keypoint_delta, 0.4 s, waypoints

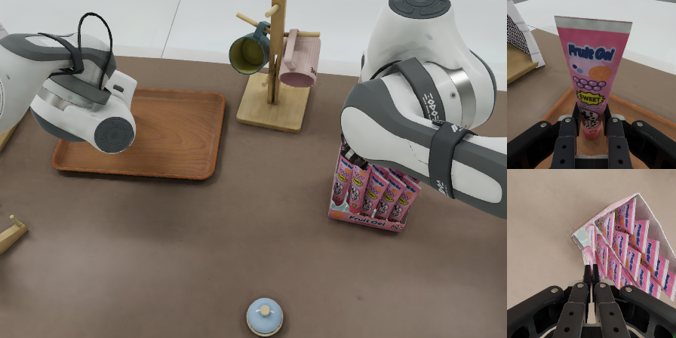R 193 667 480, 0 100 5, 75 -3 66, 5. L -380 793 775, -38 50 78, 90 0 44, 27. Camera 851, -1 82 57, 100 1 0

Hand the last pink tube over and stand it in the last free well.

R502528496508501494501501488 L500499497478500488527500512
